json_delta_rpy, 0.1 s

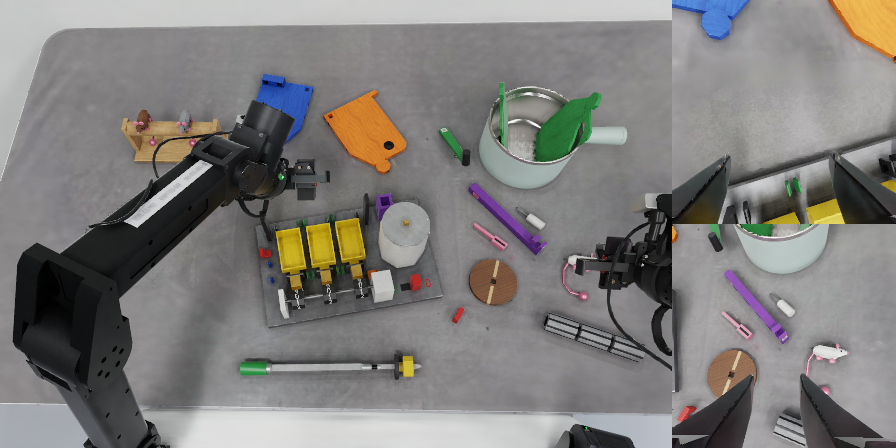R 257 -326 216, 59 10 -80, 1 -99 -12, 26. L 415 114 101, 40 -15 -90, -6 -99 14, 55. Camera -1 2 866, 41 4 -91, 2 -100 -3

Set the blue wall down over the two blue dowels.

{"left": {"position": {"x": 14.1, "y": 6.2, "z": -5.6}, "rotation": {"roll": 0.4, "pitch": -2.5, "yaw": -0.8}, "grip": 0.63}}
